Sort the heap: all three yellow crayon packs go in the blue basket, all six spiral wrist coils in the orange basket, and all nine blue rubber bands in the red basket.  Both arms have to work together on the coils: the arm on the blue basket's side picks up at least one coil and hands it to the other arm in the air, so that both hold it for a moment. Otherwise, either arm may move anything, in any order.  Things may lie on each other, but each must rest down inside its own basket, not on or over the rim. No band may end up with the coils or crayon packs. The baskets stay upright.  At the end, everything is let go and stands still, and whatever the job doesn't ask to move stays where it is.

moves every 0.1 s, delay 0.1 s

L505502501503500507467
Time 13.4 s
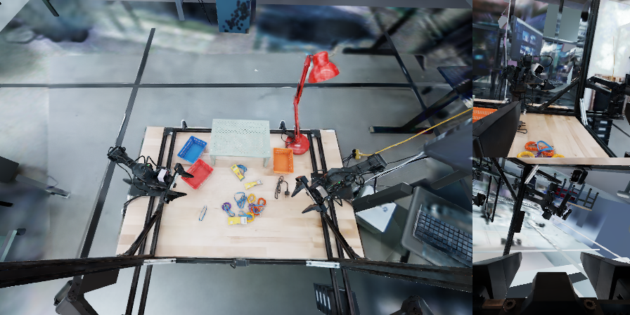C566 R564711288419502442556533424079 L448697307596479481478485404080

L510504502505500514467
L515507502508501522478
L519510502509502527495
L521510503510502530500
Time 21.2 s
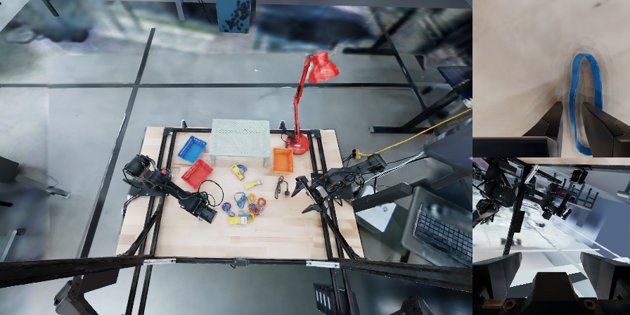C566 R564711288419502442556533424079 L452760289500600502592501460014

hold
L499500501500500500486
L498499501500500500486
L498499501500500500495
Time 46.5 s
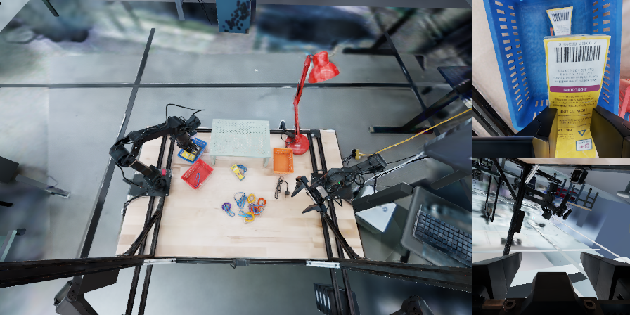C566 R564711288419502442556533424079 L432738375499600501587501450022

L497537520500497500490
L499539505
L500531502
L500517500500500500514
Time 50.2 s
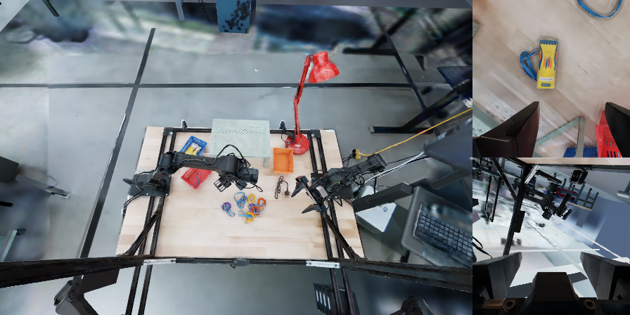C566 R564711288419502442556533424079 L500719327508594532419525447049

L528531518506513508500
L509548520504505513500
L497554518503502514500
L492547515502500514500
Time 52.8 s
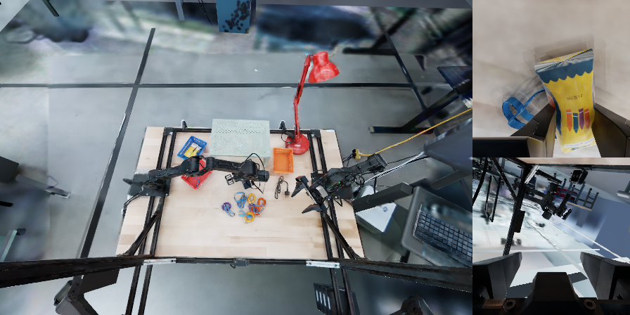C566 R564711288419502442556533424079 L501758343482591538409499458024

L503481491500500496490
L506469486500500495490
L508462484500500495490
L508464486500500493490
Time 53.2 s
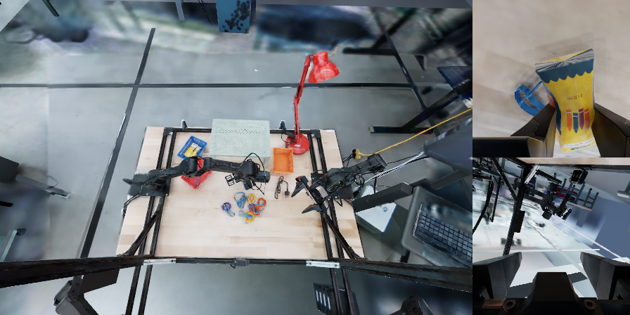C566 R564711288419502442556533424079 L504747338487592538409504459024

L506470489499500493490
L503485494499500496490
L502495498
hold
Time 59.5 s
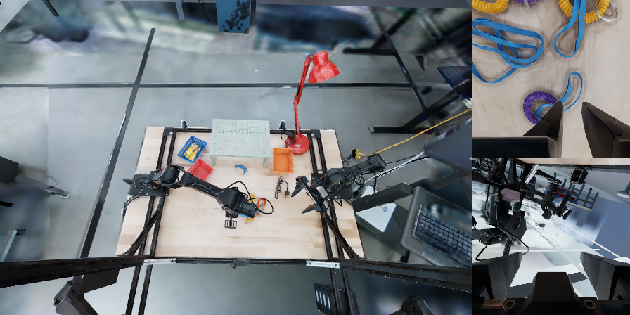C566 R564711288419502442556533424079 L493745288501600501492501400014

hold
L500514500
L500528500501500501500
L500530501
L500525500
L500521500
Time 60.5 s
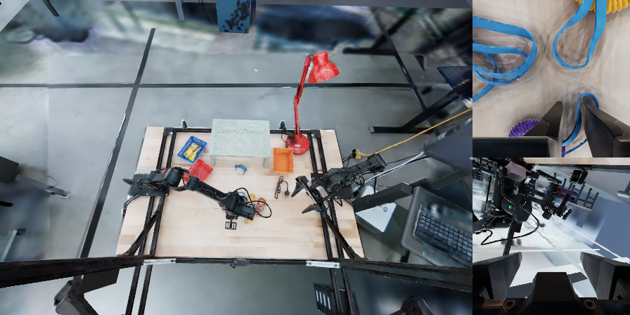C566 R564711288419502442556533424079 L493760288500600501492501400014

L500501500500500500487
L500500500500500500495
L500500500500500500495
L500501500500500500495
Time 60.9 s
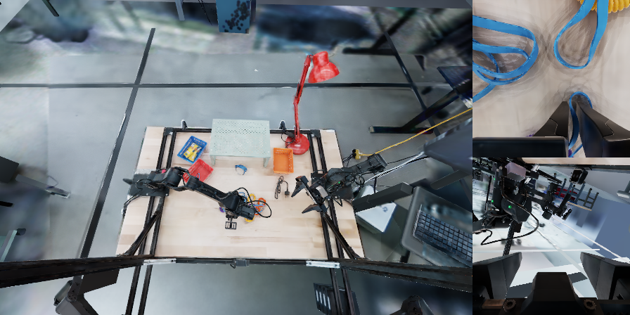C566 R564711288419502442556533424079 L493760288500600501492501400006

L500490500
L500479501
L501465499
L500458500
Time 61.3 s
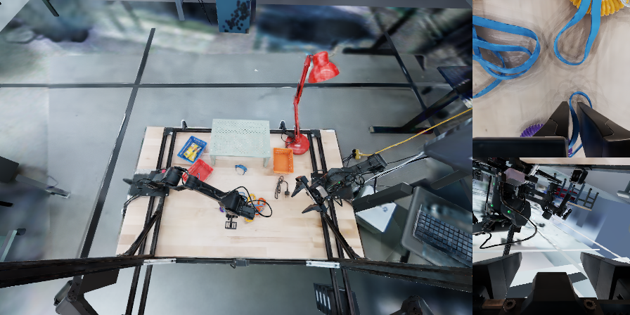C566 R564711288419502442556533424079 L493755288500600501492501400006

L500461500
L500467500
L500482500
L500493501
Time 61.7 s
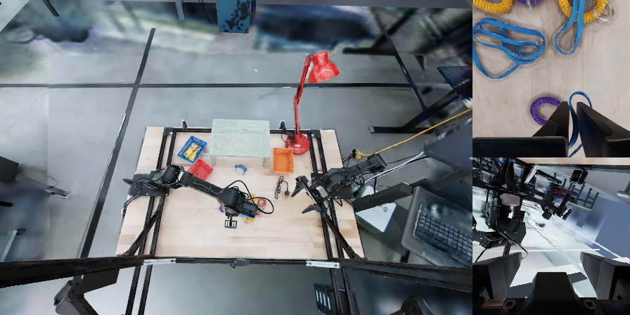C566 R564711288419502442556533424079 L493741288500600501492501400006

hold
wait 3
L489500509500507500495
L479500517500514500495
L465500530500524500495
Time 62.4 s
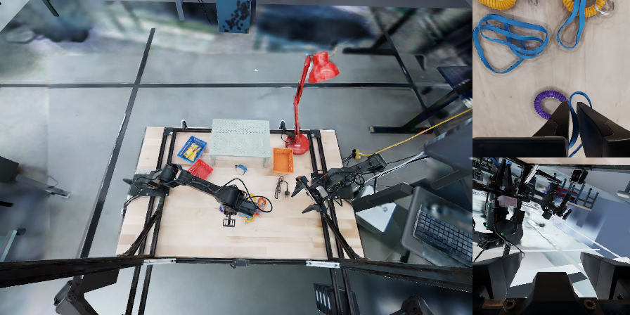C566 R564711288419502442556533424079 L490740290500600501487501401006

L456499537501530500495
L450500543501533500495
L450500543501534500495
L449499543500534500496
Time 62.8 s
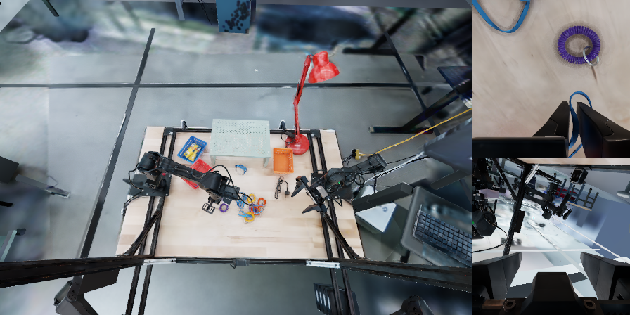C566 R564711288419502442556533424079 L470739307500600501443500418006

L449499543500534500496
L449499543500534500496
L449499543501534500496
L454503538501532500496
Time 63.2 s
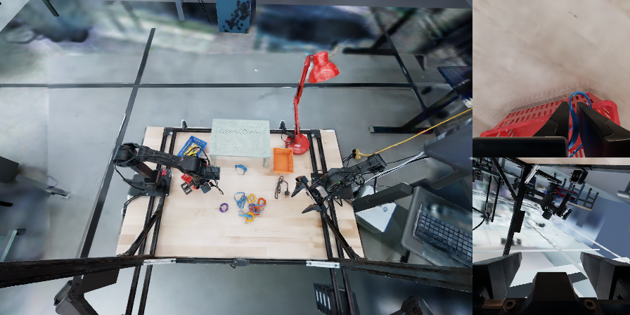C566 R564711288419502442556533424079 L449738324500600500412500453006

L460507533501530501496
L476524520500517500496
L489540510500506500496
L497540503
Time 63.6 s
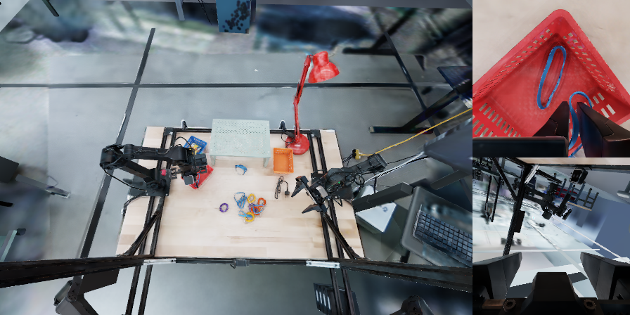C566 R564711288419502442556533424079 L437747333499600500403499477006

L499532501
L500517499500500500514
L499507500500500500513
L500501500500500500511
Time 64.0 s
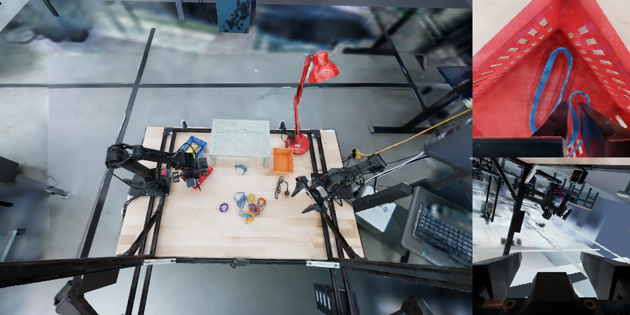C566 R564711288419502442556533424079 L437755333500600500403500477017

hold
hold
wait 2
L500486500
L500471500
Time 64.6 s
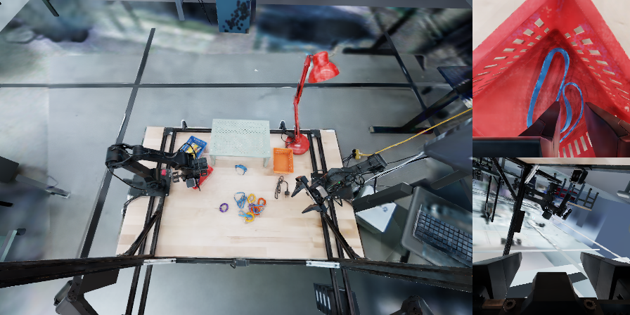C566 R564711288419502442556533424079 L438753333500600500403500477018

L508460496500499500496
L515458490499498500500
L532474479498493498500
L544493471497489498500
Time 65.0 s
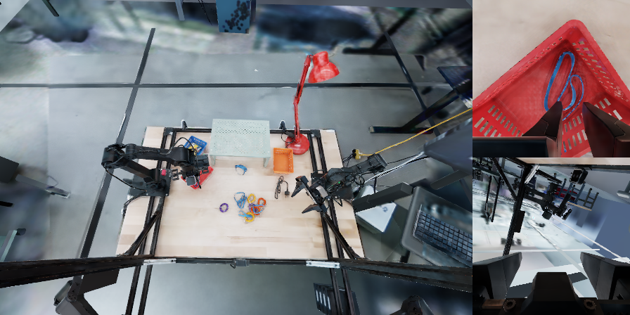C566 R564711288419502442556533424079 L444739329499600499403499474015

L551504467497488498500
L552504467497489498500
L552504466497489498500
L551503466497489499500
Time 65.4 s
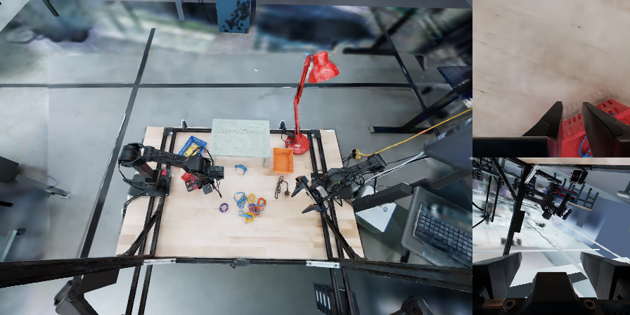C566 R564711288419502442556533424079 L465741316503600495409501459015

L551503467497489499500
L551503467497489498500
L552503467497489498500
L552503467497489498500
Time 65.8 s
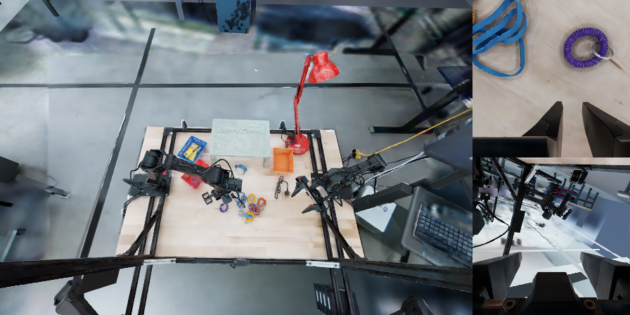C566 R564711288419502442556533424079 L486743303506600493417501445015

L547503469497490498500
L543503471497491499500
L533502479498493499500
L523501485498495499500
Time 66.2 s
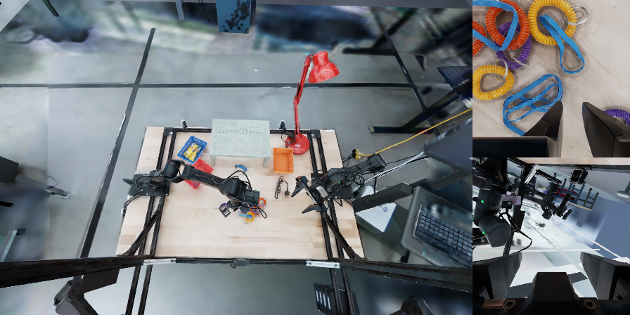C566 R564711288419502442556533424079 L503744292509599490424501435015

L511501492
L503501497
hold
hold
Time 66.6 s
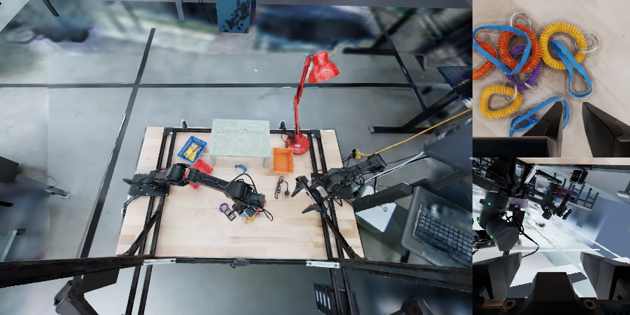C566 R564711288419502442556533424079 L506745291510599490426501433015

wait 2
L501514498
L502527497501501501500
L502530497
L502524497
L502520498
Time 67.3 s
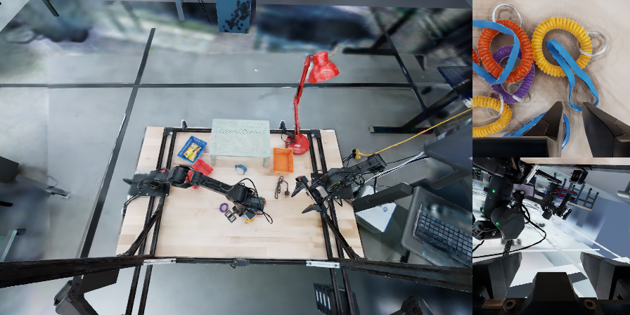C566 R564711288419502442556533424079 L506755289509599490425500434015

L502519498
L501511500
L501503500
L500501500500500500486
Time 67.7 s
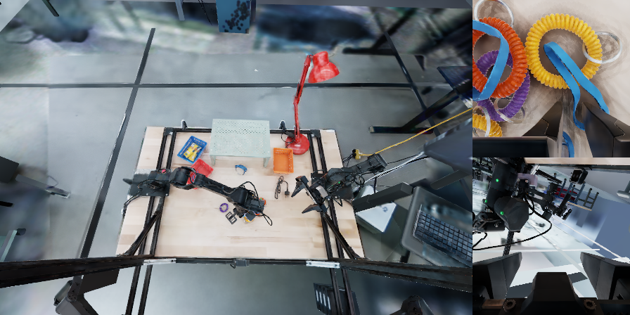C566 R564711288419502442556533424079 L507759289509599490425501434014

L500500500500500500486
L499501500500500500495
hold
hold
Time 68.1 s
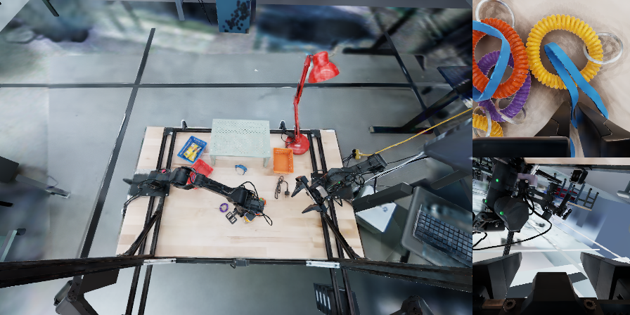C566 R564711288419502442556533424079 L507759289510599490425501434004

hold
L499490501
L498479502
L497465504
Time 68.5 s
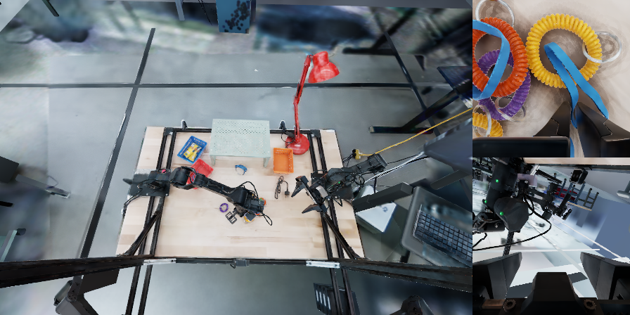C566 R564711288419502442556533424079 L506757289508599491425500434004

L497457505
L497460505
L497467504
L499482502
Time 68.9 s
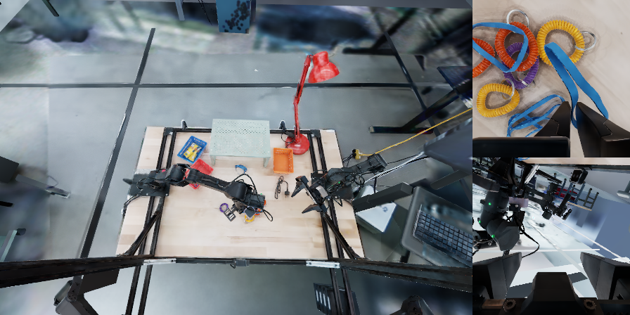C566 R564711288419502442556533424079 L505742291509599491425500433004

L501493501
hold
L501498500
L501498500
L501498500
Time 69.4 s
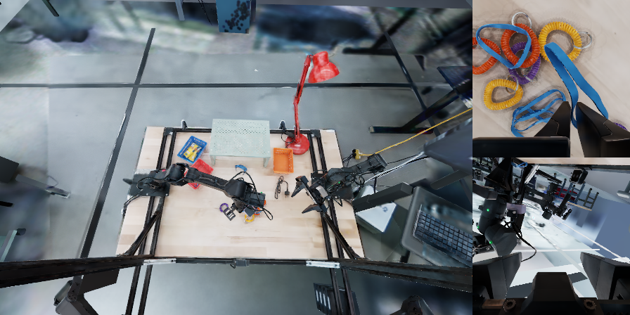C566 R564711288419502442556533424079 L505740291509599490425500433004

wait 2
L490499509500495500497
L480498517500490501497
L467496528500484501497
L458495536500479500497
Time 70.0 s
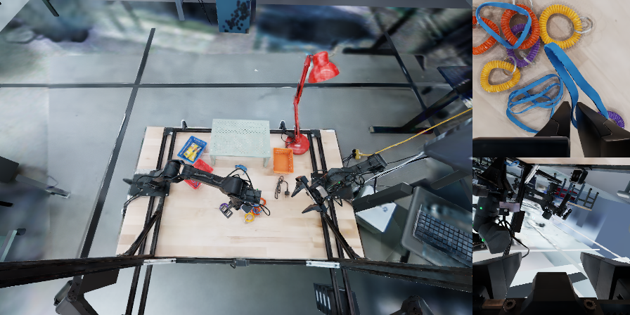C566 R564711288419502442556533424079 L498739297509599491433500425004

L452494541500477500497
L451494542499476500497
L451493542499476500497
L450494542500476500497
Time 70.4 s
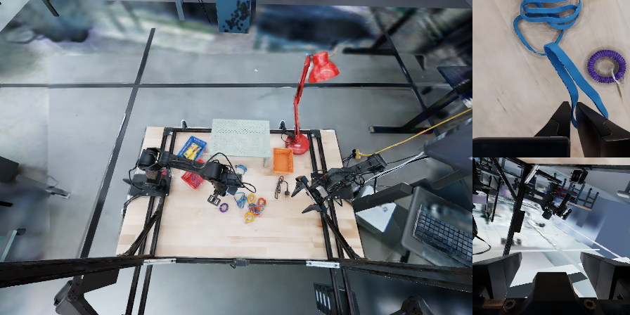C566 R564711288419502442556533424079 L478736314512599495462500408004

L450494542500476500497
L450494542500476500497
L451493542500476500497
L450494542500476500497
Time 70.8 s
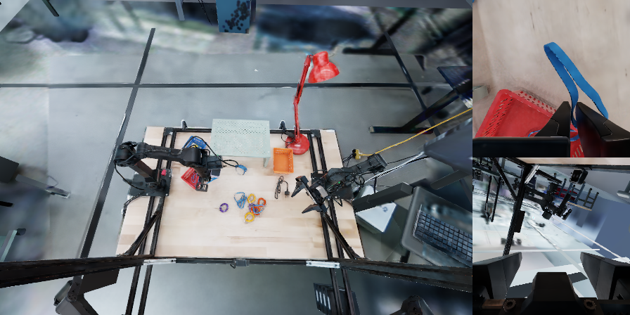C566 R564711288419502442556533424079 L458733330514599499494500400004

L465515529500484500497
L481536516500491500497
L494547505
L499547501
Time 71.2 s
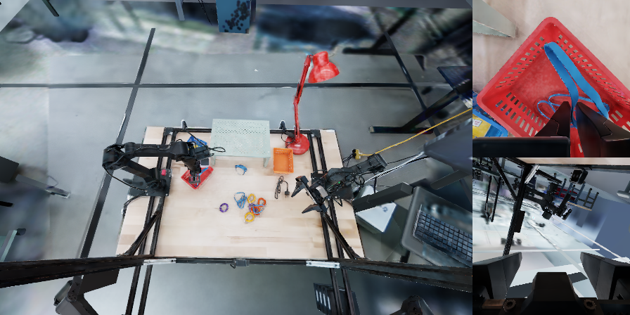C566 R564711288419502442556533424079 L448743339513599502511501401004

L501540499
L499532500
L500517500500500500514
L500507500500500500513
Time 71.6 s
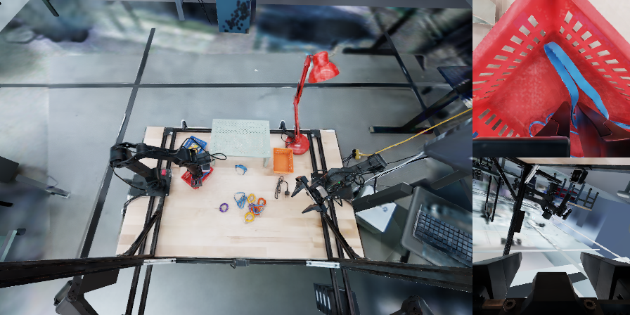C566 R564711288419502442556533424079 L448756339514599502511501401006

L501501500500500500510
hold
hold
hold
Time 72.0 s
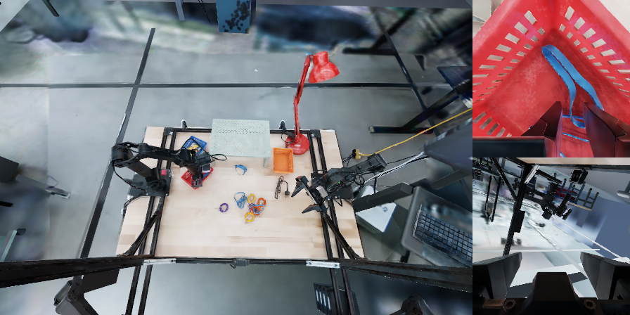C566 R564711288419502442556533424079 L448756339513599502511501401016

L500484500
L500468500
L505454496
L509448491
L525454479501497496500
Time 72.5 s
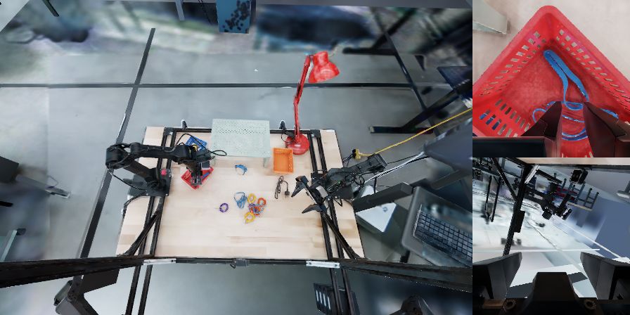C566 R564711288419502442556533424079 L451740337513599502511500401016

L537464468502494493500
L544470462502493492500
L544471462502494492500
L544472462501494493500
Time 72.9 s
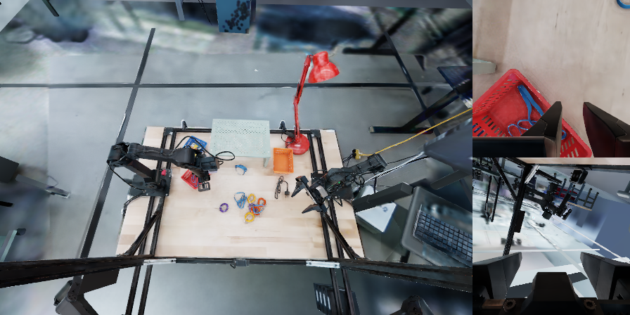C566 R564711288419502442556533424079 L467727323523597506519502402016

L545472462501494493500
L545471462501494493500
L544471462502494493500
L544471461502493493500
